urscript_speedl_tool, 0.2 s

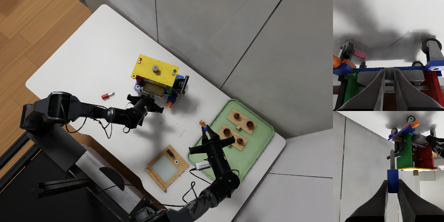R 144 935 134, -21 49 85, -97 1 -25, 14. L -75 1105 304, 25 77 59, -92 0 39, 14. Camera 1191, 0 98 22, 100 0 0

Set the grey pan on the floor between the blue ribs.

speedl(in_tool([0.000, 0.000, 0.000, 0.00, 0.00, 0.00]), a=5) # right
rq_move(255) # right
speedl(in_tool([-0.026, 0.005, 0.026, 0.00, 0.00, 0.00]), a=5) # left
rq_move(255) # left
